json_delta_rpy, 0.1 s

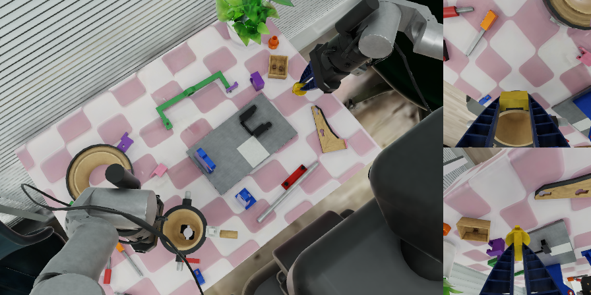R 377 -219 90, 16 34 -93, -89 45 1, 11. L 296 292 122, -10 -5 -99, 74 -67 -4, 38. Camera 153 208 1120, 20 -15 -97, -59 -81 0

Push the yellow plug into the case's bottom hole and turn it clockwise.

{"right": {"position": {"x": -2.7, "y": 10.0, "z": 21.9}, "rotation": {"roll": 4.8, "pitch": -3.0, "yaw": 2.2}, "grip": 0.00}, "left": {"position": {"x": -9.6, "y": -6.1, "z": 16.1}, "rotation": {"roll": -2.5, "pitch": 4.7, "yaw": 3.3}, "grip": 0.00}}
